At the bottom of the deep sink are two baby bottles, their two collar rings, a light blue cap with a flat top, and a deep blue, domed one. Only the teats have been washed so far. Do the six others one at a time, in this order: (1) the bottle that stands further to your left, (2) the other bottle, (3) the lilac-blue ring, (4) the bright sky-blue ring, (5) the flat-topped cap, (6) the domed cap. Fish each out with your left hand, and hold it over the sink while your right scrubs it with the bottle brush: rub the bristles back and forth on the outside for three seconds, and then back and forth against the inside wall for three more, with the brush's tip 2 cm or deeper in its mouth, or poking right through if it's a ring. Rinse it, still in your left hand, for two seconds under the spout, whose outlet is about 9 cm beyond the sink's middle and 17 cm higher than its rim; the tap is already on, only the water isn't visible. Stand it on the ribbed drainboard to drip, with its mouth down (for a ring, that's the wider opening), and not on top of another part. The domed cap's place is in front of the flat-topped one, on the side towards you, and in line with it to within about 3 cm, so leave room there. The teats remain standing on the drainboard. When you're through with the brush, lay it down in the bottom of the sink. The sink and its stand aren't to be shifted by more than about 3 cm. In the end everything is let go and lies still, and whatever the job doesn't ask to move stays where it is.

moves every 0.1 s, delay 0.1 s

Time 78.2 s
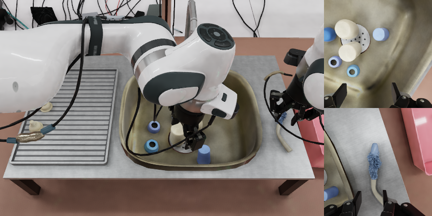C556 R591661347500600498595500469040e632551244 L518670341491600499540503409078e417576293

L497543557501507492500
L500532536501505495500
L504523518502504497500
L506511508502503499500
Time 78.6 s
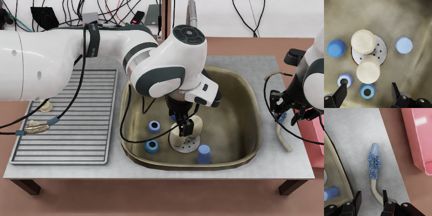C556 R591661347500600498595500469040e632551244 L516686357499600498537498407078e417583301

L506502504502503499500
L504497504502503500500
L504495505502503500500
L503496505502503500500
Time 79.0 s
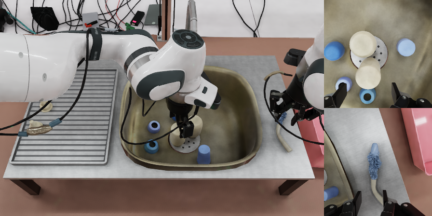C556 R591661347500600498595500469040e632551244 L517687357499600498536498407078e417584302

L503496504502503500500
L502497503
L501499502
hold
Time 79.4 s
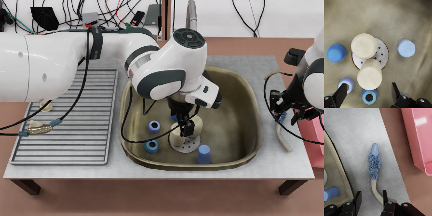C556 R590661347500600499595500469040e632551244 L518686358500600499534500406078e417584302

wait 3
R500504499499499500500 L500505501
R501509498497499501500 L501510501
R501520498497498501500 L501521502
R501532498497498501500 L502530502
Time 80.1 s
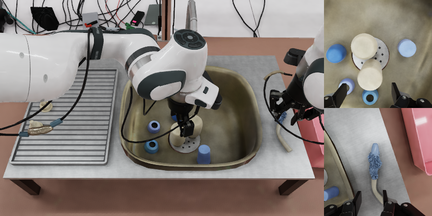C556 R590662347499600498595500468040e632551244 L517687358499600499534500406078e418585303

R501537499497498501500 L502535502
R500539499498498501500 L502536501
R500531499 L502528501
R500523500 L501520501
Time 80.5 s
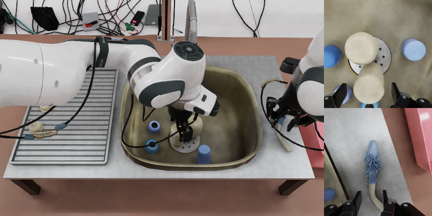C556 R591670347499600496595500468040e632551248 L517697358499600499533499406078e419589305

R500514500 L501509501
R500508500 L501502501
R501505500
R501505499 L501498501
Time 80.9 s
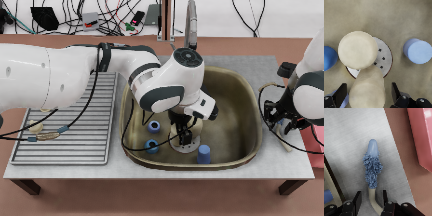C556 R590674347498600495595500468040e631551251 L518701358499600498533499406078e420591306

R501505499
R501504499
R501502500 L498499500
L498498500
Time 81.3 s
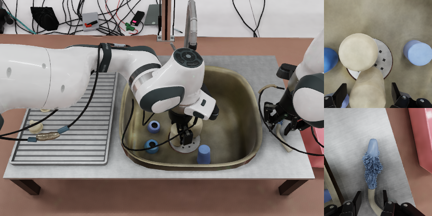C556 R590675346498600496595500470040e631551251 L518701359500600499533499406078e420591305

L498498499
L498498499
L498499499
L498500498
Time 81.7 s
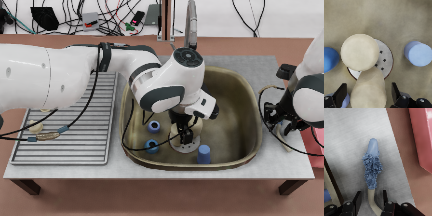C556 R591675346498600495595500470040e631551251 L518701359500600500534500406078e420591305

L498501498
L498501498
L498501498
L498500499
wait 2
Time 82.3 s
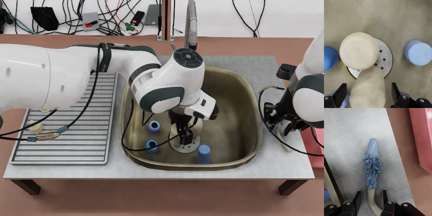C556 R591675346498600495595500470040e631551251 L518701359499600500534500406078e420591305

hold
hold
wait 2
R500500501500500500460 L500501500500500500460
R500500501500500500460 L500500500500500500460
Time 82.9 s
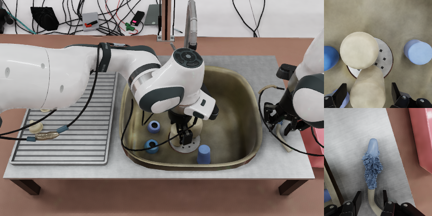C556 R590675346498600495595500470040e631551251 L518701359499600500534500406078e420590305

R500500501500500500460 L500500500500500500460
R500500500500500500475 L501500500500500500460
R500500500500500500488 L501500500500500500460
R501500500500500500488 L501500500500500500460
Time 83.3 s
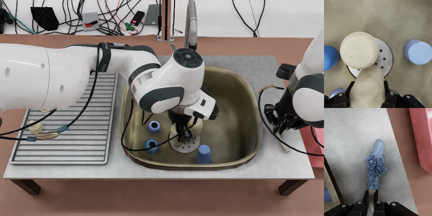C556 R590675347498600495595500470012e631551252 L518701359499600500534500406052e420590305

R501494500500500500488 L501495500500500500460
R501488500 L501489500
R498474499502495503490 L500472495501499499490
R495462497504489507490 L500456489
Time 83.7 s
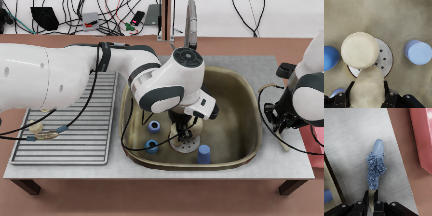C556 R590674348498600496596501471012e631551251 L518700359500600500534500406052e420589304

R490456492508480513490 L499439474501499499490
R486453487512473518490 L496427460501499499490
R483454482515469521490 L495420453501500497490
R482458479517467523490 L493418452501500495490
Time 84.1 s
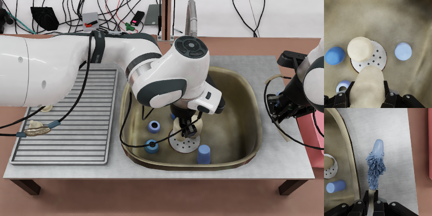C556 R585662350481598503598519497012e634551244 L520680353502600505535504406052e415579297

R482461478518467524490 L494416462502502488490
R481464479518467524490 L495416473503504482490
R480465480518466524490 L500416490505507473490
R478465481518466524490 L502418503507511468490
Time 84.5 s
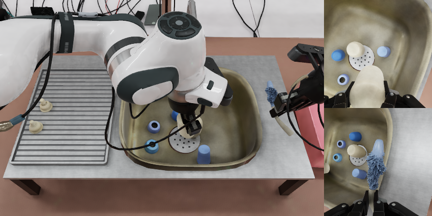C556 R580652348459591508588537531012e640551235 L522657344516598508534502406052e407566286

R475469481518465523490 L502428511508511468490
R472472480518464522490 L502437514509511471490
R470479480519463520490 L503454510507508478490
R467484482520463519490 L505467506506507484490
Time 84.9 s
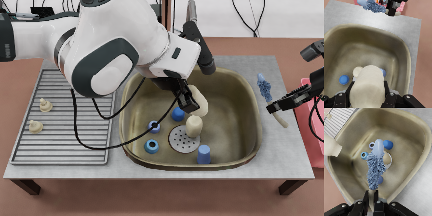C556 R574645346437578506560543567012e647552235 L524634347548587512526499403051e395557275

R465494486521463516490 L505480502503505490490
R463503490522463514490 L506487500502504494490
R461515495524464511490 L505491499501503496490
R459523498526464509490 L506491499500503497490
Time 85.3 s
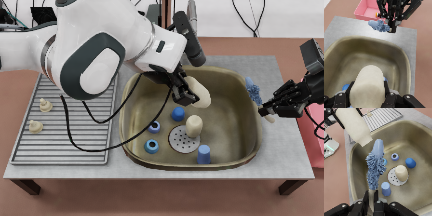C556 R566643343426567498524529593012e649552240 L523630349555582513523500403051e393555271

R458530499527465507490 L505491499500503497490
R458533499527465506490 L505491499500503497490
R457529499527467506490 L505491500500502497490
R457523500526469506490 L504493501
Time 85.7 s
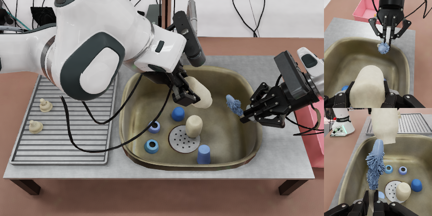C556 R555654343424565490482495598012e641551253 L524629348557581512521500402051e393555271

R458502497519478505490 L503495501
R460483494511486503490 L502497501
R466472492505493503490 L501498500
R474470491503497502490
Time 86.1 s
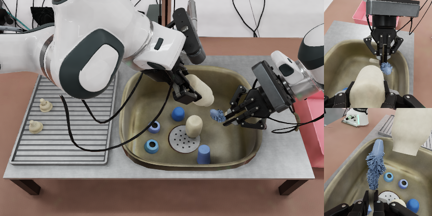C556 R545656344425565486465480592012e635552259 L525628348558581512521500402051e393555271

R485479491
R492485490
R496489490
R497490489
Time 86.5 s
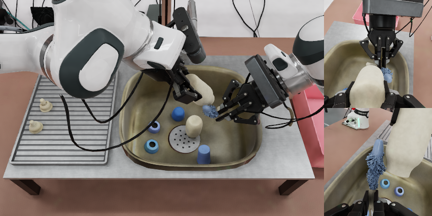C556 R541652344425564486463477590012e634552259 L525627348558580512521500402051e393555271

R497490489
R497490489
R498492490
R500495491
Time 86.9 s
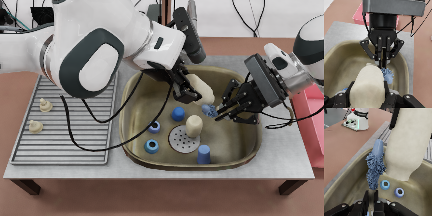C556 R540650343424564486464477591012e635551258 L525627348558580512521500402051e393555271

R502499493
R503502496
R502503498
R501502500
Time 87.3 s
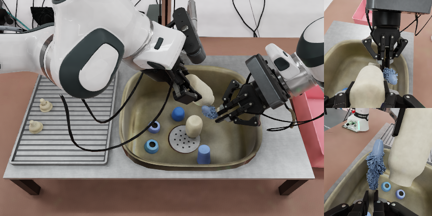C556 R540649341424564486464478591012e637551256 L525627348558581512521500402051e393555271

hold
R500500502
R499500502
R499500502
R499500502
R499500502
R499500502
R499500502
R499500502
R499499506503498500490
R498498510506495500490
R496496511506496500490
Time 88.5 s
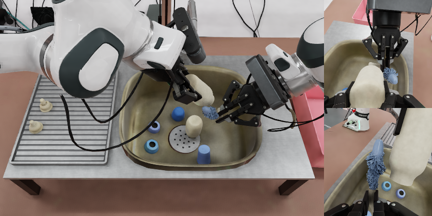C556 R540649342425564486463477590012e637551256 L525627348558581512521500402051e393555271

R494495511504496501490
R490492506503497501490
R486489501502497500490
R486488499
